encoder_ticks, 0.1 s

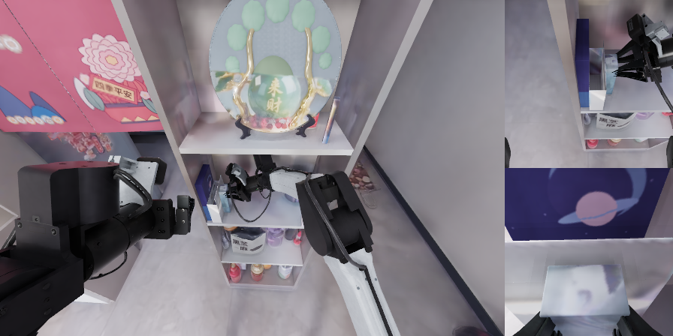R joints 23 146 110 -12 -57 -44, 482 138 121, 1 91 -41, 100 -1 1, 34. L joints -7 46 53 -43 -6 -4, 269 203 331, 81 0 -58, 0 -100 0, 97. Camera 53 5 630, 74 6 -67, 6 -100 -3
2308,3713,3304,1907,1403,1553,34,1964,2570,2653,1562,1980,2001,97

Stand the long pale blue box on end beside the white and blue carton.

2309,3716,3294,1912,1406,1550,59,1964,2570,2653,1562,1980,2001,98
